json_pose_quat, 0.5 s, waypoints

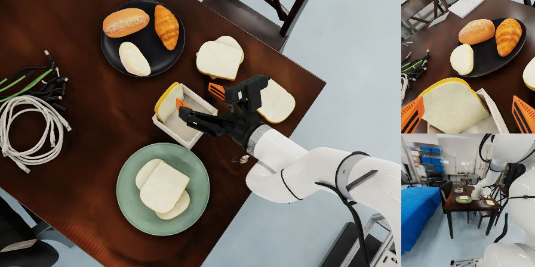R 841 -98 112, 93 -11 -36, -28 -84 -47, 120. Camera 558 249 1429, 15 -20 -97, -81 -58 0
{"arm": {"position": [0.841, -0.098, 0.112], "rotation": [0.116, -0.782, 0.261, -0.554], "gripper": 0.120}}

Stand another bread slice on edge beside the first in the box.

{"arm": {"position": [0.824, -0.159, 0.107], "rotation": [0.195, -0.718, 0.509, -0.433]}}
